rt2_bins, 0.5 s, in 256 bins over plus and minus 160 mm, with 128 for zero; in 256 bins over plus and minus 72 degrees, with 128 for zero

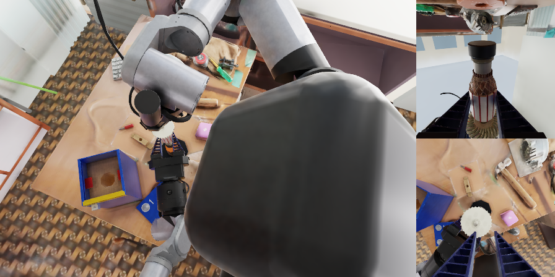R 313 -197 303, 28 -16 -95, -46 -89 1, 31. L 330 -184 184, 42 -91 0, 91 42 -1, 38. Camera 131 17 889, 9 -31 -95, -96 -29 0

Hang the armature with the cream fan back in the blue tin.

0 135 136 126 127 124 119 181 128 128 128 128 128 128 255
